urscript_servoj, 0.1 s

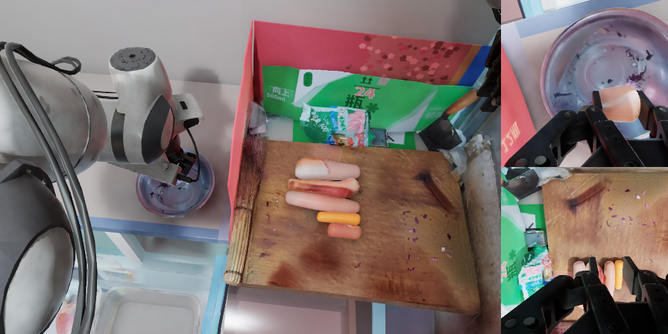R joints 24 9 -33 -96 6 105 -104, 603 -321 388, 0 0 -100, -100 -5 0, 30. L joints -13 14 13 -132 -7 145 15, 530 247 119, 0 0 -100, 20 98 0, 38. Camera 112 0 882, 51 8 -85, 16 -99 0
servoj([0.4122, 0.1641, -0.5778, -1.6754, 0.1019, 1.8269, -1.8220]) # right
rq_move(168) # right
servoj([-0.2325, 0.2435, 0.2215, -2.2964, -0.1191, 2.5389, 0.2602]) # left
rq_move(144) # left

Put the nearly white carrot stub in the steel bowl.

rq_move(166) # right
servoj([-0.2229, 0.2979, 0.2155, -2.2672, -0.1374, 2.5570, 0.2831]) # left
rq_move(255) # left
